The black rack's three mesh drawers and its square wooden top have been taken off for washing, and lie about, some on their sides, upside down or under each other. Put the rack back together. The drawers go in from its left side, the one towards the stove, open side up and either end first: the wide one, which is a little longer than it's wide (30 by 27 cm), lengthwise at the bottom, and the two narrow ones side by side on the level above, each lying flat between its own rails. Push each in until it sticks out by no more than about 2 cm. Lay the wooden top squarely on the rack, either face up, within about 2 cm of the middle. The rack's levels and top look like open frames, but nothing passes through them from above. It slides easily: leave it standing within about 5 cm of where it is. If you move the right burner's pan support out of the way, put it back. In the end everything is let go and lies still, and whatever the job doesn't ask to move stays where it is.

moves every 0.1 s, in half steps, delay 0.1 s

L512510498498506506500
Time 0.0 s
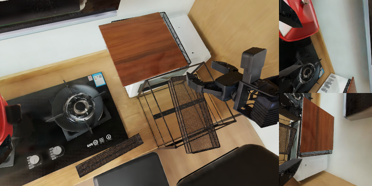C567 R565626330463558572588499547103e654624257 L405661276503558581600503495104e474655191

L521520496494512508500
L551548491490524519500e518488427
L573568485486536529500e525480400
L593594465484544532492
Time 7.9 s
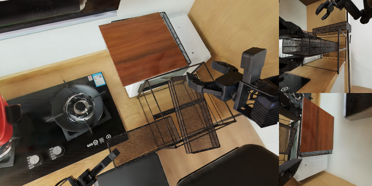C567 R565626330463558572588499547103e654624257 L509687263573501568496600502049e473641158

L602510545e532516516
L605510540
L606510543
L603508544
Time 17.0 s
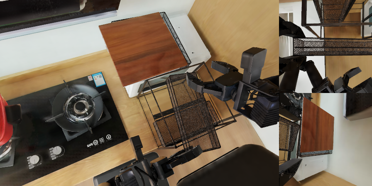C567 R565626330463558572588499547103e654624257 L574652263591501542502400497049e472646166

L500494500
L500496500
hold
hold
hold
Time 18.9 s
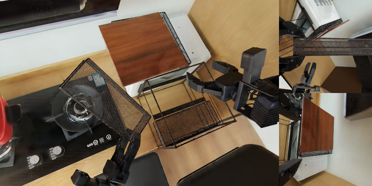C567 R565626330463558572588499547103e654624257 L515656280534484593548418469049e489629143

L407510567504448567490e534534534
L413516561502450568490e516544544
L428512558505456571490
L428516552504460573490
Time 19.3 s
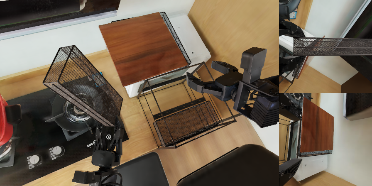C567 R565626330463558572588499547103e654624257 L494659294499492600593462498049e497636150

L423518548501462574490e497546558
L429522524493468578490e470530531
L443524502488476580490
L451536462482484579490
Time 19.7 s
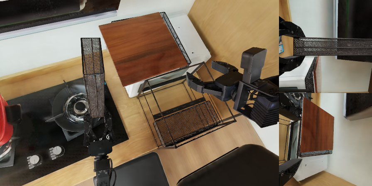C567 R565626330463558572588499547103e654624257 L480664299480490598596520521049e496641156

L457546432476490581490e449466450
L464550411476500581490e422452437
L474548407478510582490
L472550427479510585490
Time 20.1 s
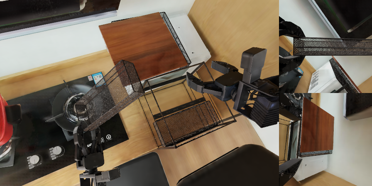C567 R565626330463558572588499547103e654624257 L473671286482493598570569518049e488637149

L469552450480506583490
L472542488484498578490
L482534516488490575490e508518517
L495516526494490550490e509522519
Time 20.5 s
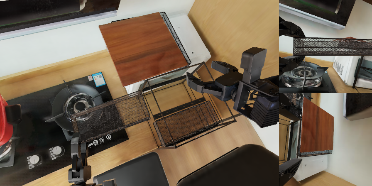C567 R565626330463558572588499547103e654624257 L466682279485498599509600503049e484633146

L510506522496494529490
L506504511498496514490
L505502504
L504502502
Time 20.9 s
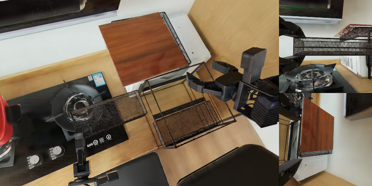C567 R565626330463558572588499547103e654624257 L467683282482498598496600502049e486635148

L504502500
L504502500
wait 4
L515500506501502498490
L529500512503504499490
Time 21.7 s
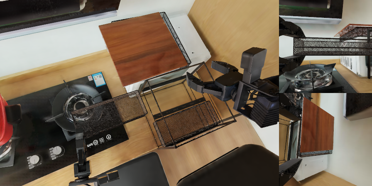C567 R565626330463558572588499547103e654624257 L468683282482497598496600502049e487636148

L546502519
L557504524e500514515
L566508528e500518520
L577510533
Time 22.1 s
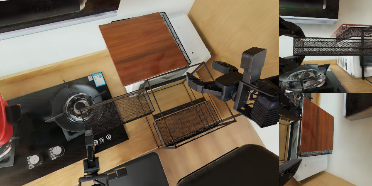C567 R565626330463558572588499547103e654624257 L479684287483496599496600503049e490639152

L583512535
L588514539
L591518541e520530545
L593516542e513532551
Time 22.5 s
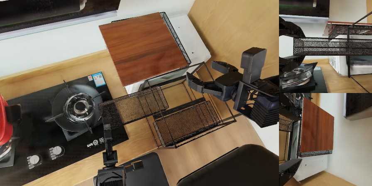C567 R565626330463558572588499547103e654624257 L496687294482497598496600503049e497643159

L599514544502506496490
L595512542
L567510533
L544508523502500496490e501518539
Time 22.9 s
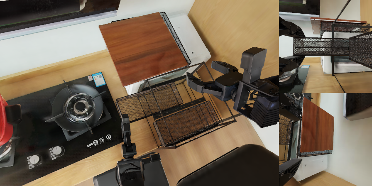C567 R565626330463558572588499547103e654624257 L512690300485497599498600503049e501648167

L517506511501498498526e475518528
L511500505502502501526
L504500502502502501523
L501506498497500501510
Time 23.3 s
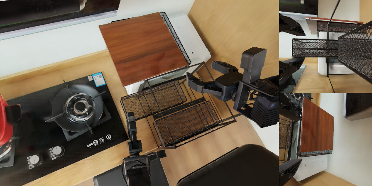C567 R565626330463558572588499547103e654624257 L516690303484495599499600505068e500650172

L499506497
L499504497e490502502
Le490502502
hold
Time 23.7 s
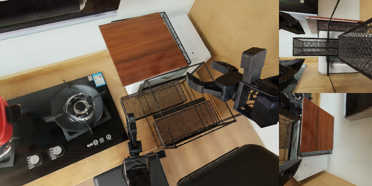C567 R565626330463558572588499547103e654624257 L516691302484496599499600504074e500650172

hold
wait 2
L484500496500504500500
L472502490500508500500
L453504482499512502500
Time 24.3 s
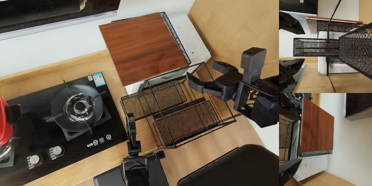C567 R565626330463558572588499547103e654624257 L515691302486496599499600504074e496650171

L446502479499514502500e405492484
L459482494501518503500e400490490
L485458511501524503500
L502456527501528503500
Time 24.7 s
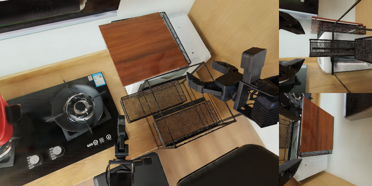C567 R565626330463558572588499547103e654624257 L507689300498497600500600503074e480649168

L505462535501530503500
L521476537501530503500
L538486533503532503500
L550496530501532503500
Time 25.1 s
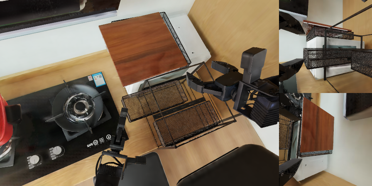C567 R565626330463558572588499547103e654624257 L512683306520497598500600503074e466648173

L551500528501532503500
L553500529501528503500
L550500530501524503500
L553498529500522500500
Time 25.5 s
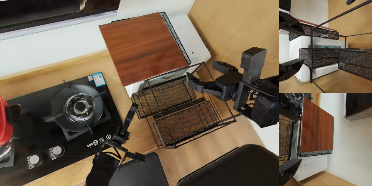C567 R565626330463558572588499547103e654624257 L525683311544497590499600503074e461649184

L553498529500520500500
L544498525500516500500
L535498519500512500500
L519498512
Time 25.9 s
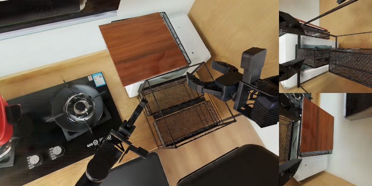C567 R565626330463558572588499547103e654624257 L534683315553498585499600503074e461651191

L507500505
hold
hold
hold
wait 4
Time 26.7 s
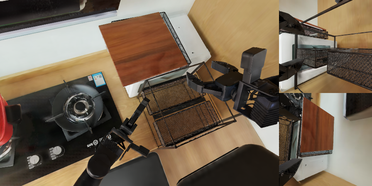C567 R565626330463558572588499547103e654624257 L535683316555498584499600503074e460651193

L485500494
L469500487
L449498487502502501500
L442496493502506501500
L421484517502514501490
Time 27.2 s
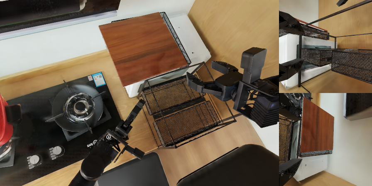C567 R565626330463558572588499547103e654624257 L530683314557497582501600503074e456649193

L404474537504520500490
L383460561506520502476
L381452571503520503480
L384436579503518503473
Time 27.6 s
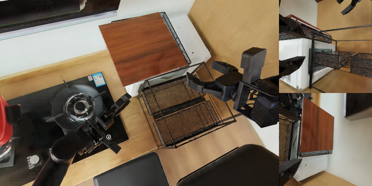C567 R565626330463558572588499547103e654624257 L513678319569495572504600503056e445642204

L393426583502516505482
L414418581500516504489
L427412580500514504500
L452430562500508504500
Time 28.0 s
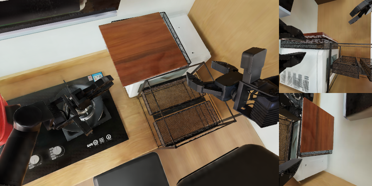C567 R565626330463558572588499547103e654624257 L494665333578498562503600500035e438632223

L468450545
L488480519
L497494507
hold
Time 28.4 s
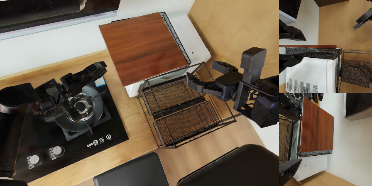C567 R565626330463558572588499547103e654624257 L489657340580498560502600500034e437626233

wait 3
L516500513
L534498527500502500500
L556494541
L567496548
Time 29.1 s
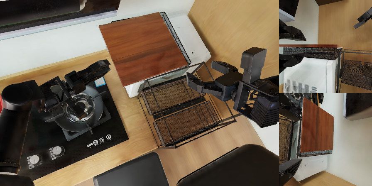C567 R565626330463558572588499547103e654624257 L495657345580499560501600500034e441627237

L561496541
L547498533
L523500518
L508498508
